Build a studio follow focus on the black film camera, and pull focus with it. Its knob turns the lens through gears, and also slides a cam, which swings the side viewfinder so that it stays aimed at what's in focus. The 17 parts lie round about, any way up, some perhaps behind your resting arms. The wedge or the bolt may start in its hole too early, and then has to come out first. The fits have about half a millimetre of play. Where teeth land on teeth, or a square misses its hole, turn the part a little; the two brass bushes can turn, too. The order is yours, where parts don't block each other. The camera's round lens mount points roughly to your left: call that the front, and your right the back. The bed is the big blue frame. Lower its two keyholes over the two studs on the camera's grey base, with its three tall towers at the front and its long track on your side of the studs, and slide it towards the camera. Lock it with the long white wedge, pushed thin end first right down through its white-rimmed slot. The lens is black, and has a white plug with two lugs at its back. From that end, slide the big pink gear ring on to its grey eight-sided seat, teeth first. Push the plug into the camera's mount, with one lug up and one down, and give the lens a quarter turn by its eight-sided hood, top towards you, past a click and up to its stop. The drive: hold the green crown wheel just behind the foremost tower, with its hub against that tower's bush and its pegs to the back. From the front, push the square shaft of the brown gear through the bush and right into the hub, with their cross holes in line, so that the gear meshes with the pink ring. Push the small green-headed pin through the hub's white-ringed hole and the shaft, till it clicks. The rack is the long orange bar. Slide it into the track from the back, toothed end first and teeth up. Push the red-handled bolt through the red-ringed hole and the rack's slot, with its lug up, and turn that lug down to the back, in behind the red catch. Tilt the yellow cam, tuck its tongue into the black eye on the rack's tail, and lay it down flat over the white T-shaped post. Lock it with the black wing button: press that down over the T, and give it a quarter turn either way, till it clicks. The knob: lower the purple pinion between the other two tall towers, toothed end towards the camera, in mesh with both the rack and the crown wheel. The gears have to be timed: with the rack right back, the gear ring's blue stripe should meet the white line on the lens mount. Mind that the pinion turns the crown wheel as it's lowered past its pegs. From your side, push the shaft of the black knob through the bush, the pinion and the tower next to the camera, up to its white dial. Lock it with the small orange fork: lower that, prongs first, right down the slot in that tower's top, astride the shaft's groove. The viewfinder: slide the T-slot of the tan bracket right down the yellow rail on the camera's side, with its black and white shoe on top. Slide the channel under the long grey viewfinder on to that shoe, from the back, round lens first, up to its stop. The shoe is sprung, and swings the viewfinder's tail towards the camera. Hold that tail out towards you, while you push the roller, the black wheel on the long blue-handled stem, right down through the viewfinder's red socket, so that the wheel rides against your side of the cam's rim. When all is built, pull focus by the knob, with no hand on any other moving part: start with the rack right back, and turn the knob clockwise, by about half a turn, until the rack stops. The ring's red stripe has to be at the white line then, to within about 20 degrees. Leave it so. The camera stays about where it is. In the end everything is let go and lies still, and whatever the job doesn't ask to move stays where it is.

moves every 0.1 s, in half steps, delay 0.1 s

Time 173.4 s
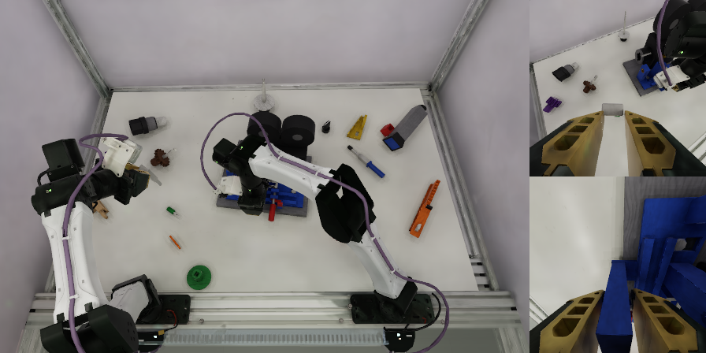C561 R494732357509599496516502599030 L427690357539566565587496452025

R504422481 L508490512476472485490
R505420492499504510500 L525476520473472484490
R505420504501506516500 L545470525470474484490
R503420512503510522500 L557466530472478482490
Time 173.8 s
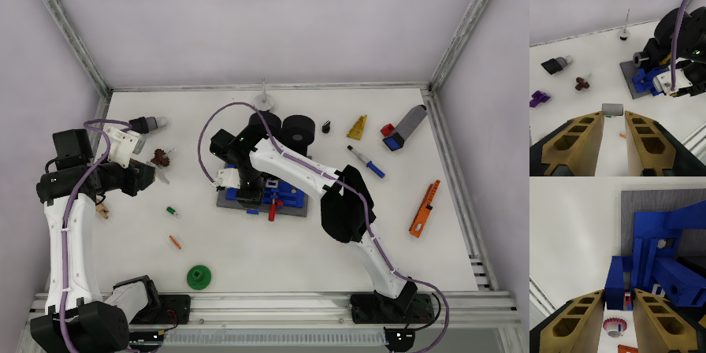C561 R493724357508600497516501599030 L432688359540569560590484459025

R519406521502516529500 L558468527470476484490
R538398530506520534500 L559470524471472485490
R555392541508526535500 L563470523470472486490
R546410537511520528500 L540480514477476491490
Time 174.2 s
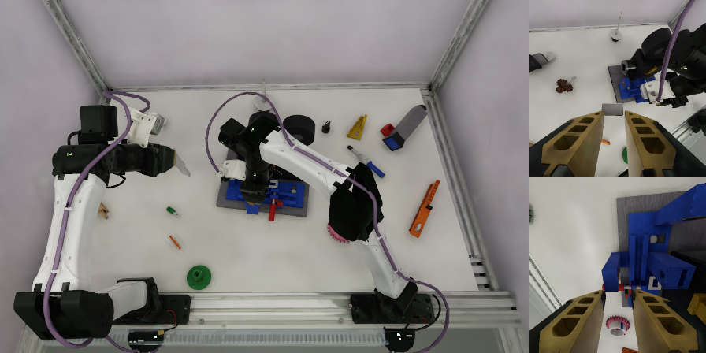C561 R497717360499600495522505597031 L445683363544572553589471466025

R537426524509518528500 L539482513478476493490
R534442509506516527500 L547482510480476494490
R545438507505518530500 L568474513478478493490
R534436511507516529500 L550480511484480494490
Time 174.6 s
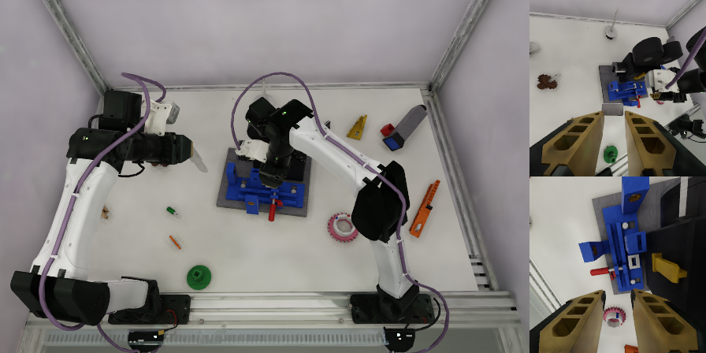C561 R507709366491600500533503594031 L456679364545575548589463474025

R538428514511518531500 L546482508485476495490
R539430508512518533500 L552484502483476496490
R547432503510520534500 L569478503482478495490
R533436503511516531500 L549482506488480496490
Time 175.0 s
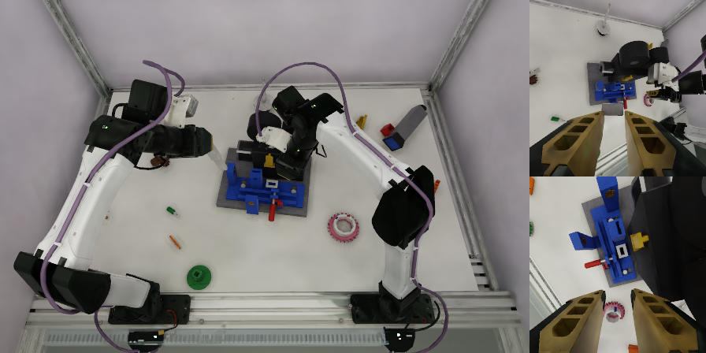C561 R517703369482598505543503590031 L468676364547577544588457482025

R534436504513516532500 L547486503486476497490
R537440498513514532500 L551486498486476497490
R546440494512516533500 L569480493487478494490
R534442497514514529500 L548486497491480497490
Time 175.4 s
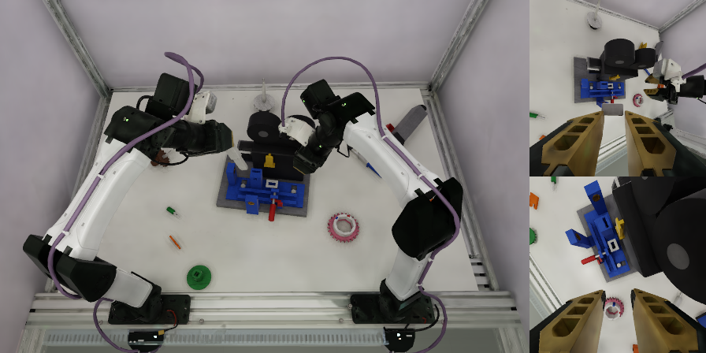C561 R526698370474596511552504586031 L480673362548578541587452489025

R536444496517510530500 L547488496492478498490
R539450491517510530500 L552486495492478498490
R552452488517510530500 L568480491493480497490
R539452494517506527500 L550486496496482498490
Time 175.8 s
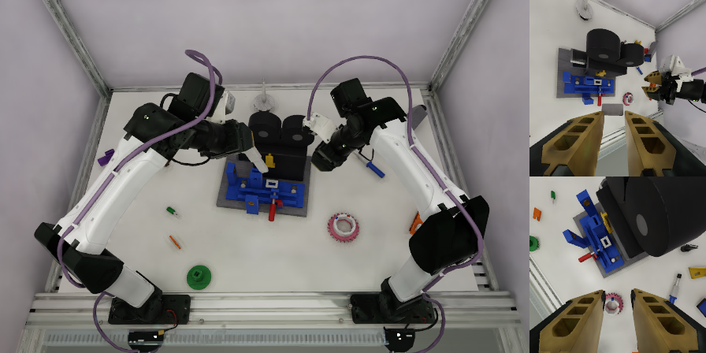C561 R537694370468593517560506580031 L492670358550578538585448496025

R538452492521504525500 L537496509505482504490
R544458491524504525500 L532504524514484510490
R554462484524506525500 L541502533522488512490
R546458489524506522500 L537498535524490511490
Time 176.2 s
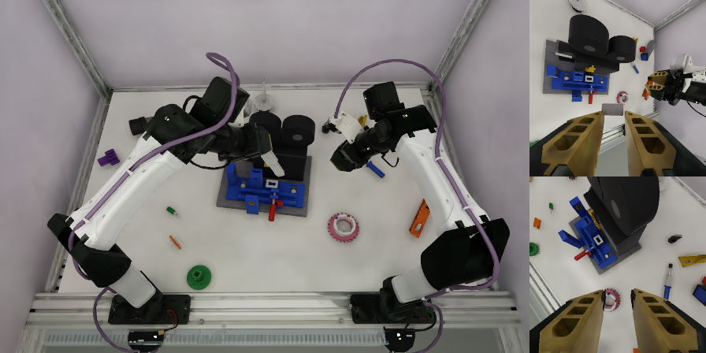C561 R548691369463590525567507574031 L500671356548579539586449499025

R530458490526502521500 L523502542525488510490
R520464490525500520500 L512504547525488510490
R517470486523500516500 L507508548524488511490
R517468489523500514500 L505520544520488513490
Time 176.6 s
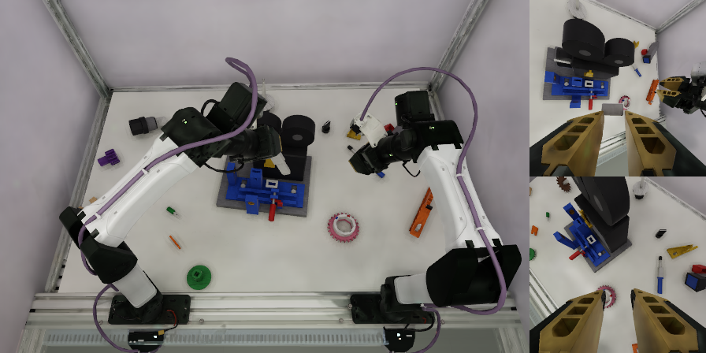C561 R557690367461586533572507569031 L503673358543578544588453496025

R507466493523498514500 L506528539516490514490
R504468495520496513500 L506528534516492514490
R501470494519496511500 L505522533515494512490
R499472496519496511500 L504518531515494512490
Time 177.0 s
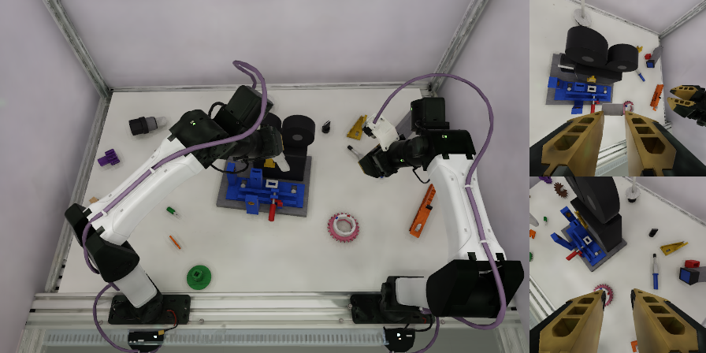C561 R562689366460583538574505567031 L504676361539578548590457497025

R500474493519496511500 L505518530515496512490
R500472493519496511500 L504522528515496512490
R495472496518494510500 L503520527512496511490
R489472498517494508500 L502514525511496510490
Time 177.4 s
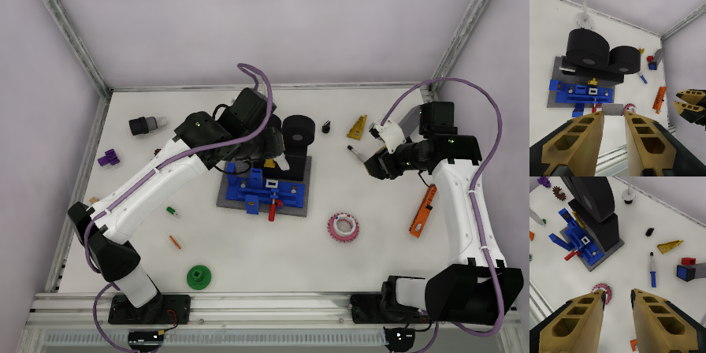C561 R565688365460582541576505565031 L504678363537578550591459498025

R484472498515492509500 L503508522513498508490
R484474498515492509500 L503506522512498507490
R484474498514492507500 L501506521512498507490
R484474498514494507500 L501506521510498508490
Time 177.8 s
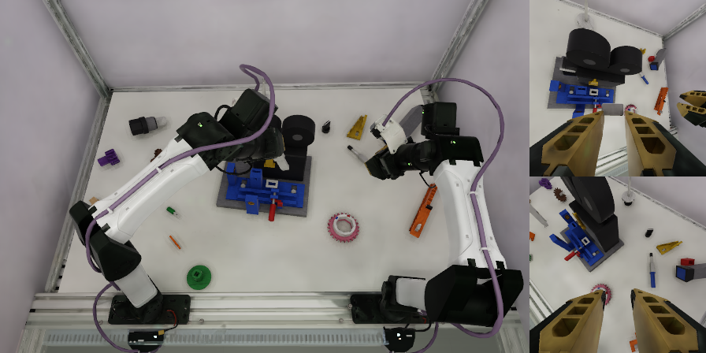C561 R565688365459581541575505565031 L504678363536578551591460498025

R487478499513494506500 L501506516509498506490
R490486499508496505500 L502506511506500506490
R494494502 L502502506
L499498503
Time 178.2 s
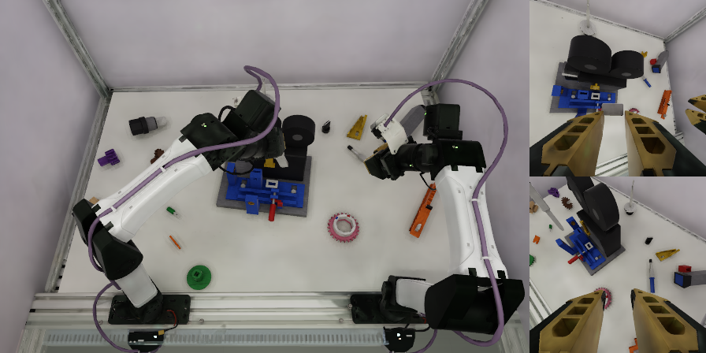C561 R563685364456577545574503567031 L504679365533577554593462497025

hold
hold
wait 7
R524504494504510499500 L502516506503498505490
R547504488510518501500 L502532513508496512490
